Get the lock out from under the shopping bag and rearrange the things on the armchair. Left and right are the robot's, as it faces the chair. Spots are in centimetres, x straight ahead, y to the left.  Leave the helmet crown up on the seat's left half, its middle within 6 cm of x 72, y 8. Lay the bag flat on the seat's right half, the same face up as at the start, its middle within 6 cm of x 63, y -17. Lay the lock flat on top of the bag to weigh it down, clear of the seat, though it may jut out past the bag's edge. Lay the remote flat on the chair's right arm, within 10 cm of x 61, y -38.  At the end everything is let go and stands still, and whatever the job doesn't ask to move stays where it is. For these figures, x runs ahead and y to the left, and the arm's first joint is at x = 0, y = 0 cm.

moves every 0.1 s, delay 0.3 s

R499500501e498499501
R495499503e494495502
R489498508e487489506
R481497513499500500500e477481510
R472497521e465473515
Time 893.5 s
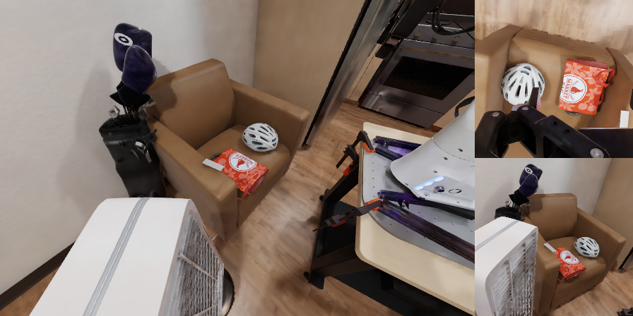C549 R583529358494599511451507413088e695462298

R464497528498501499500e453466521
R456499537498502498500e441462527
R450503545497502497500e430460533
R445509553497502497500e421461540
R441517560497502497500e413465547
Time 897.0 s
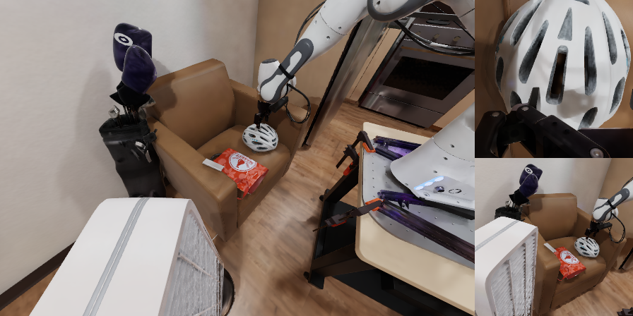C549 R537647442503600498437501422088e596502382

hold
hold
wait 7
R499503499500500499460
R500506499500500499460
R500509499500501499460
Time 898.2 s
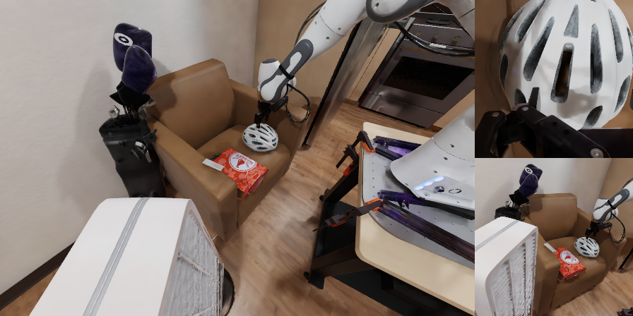C549 R537648443503600499438501422088e596503382

R500512499500501499460
R499513500500501499469
R499514500500501499480
R498514501501501499489
R498513501
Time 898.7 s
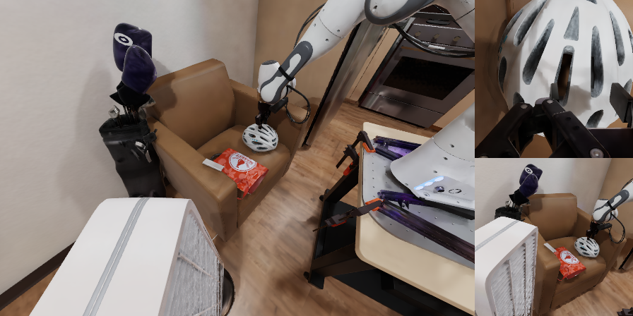C549 R537649443504600499438501422050e596504382

R498512502
R498511502
R499511503
R499512503
R499509503
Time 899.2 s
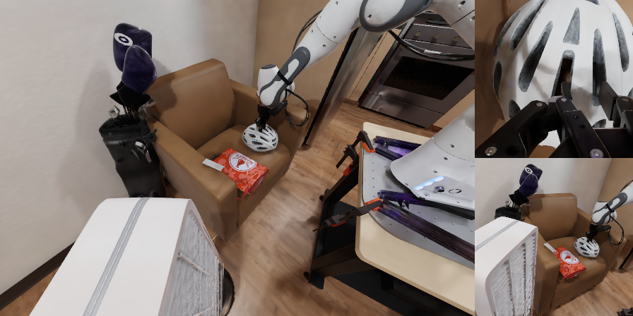C549 R538654442504600498438501422034e595508383

R498506503
R498504503
R498502504
R498502503
R499502503
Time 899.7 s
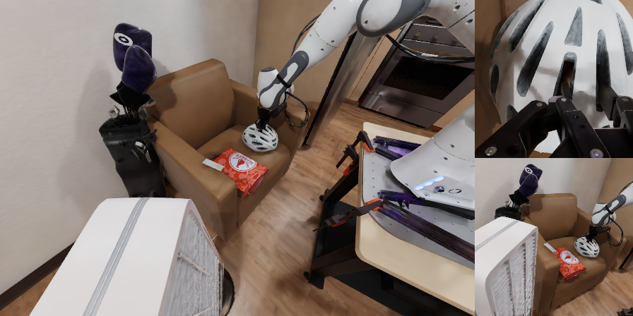C549 R538656442504600498438501422034e595510383

R500502502
R500502501
hold
hold
hold
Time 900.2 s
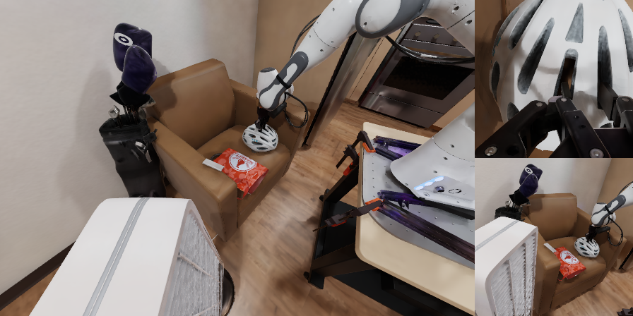C549 R537656443504600499437502422034e594510383

hold
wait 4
R500502500500500501466
R500502500500500501466
R500502499499500501469
R500500499499500501473
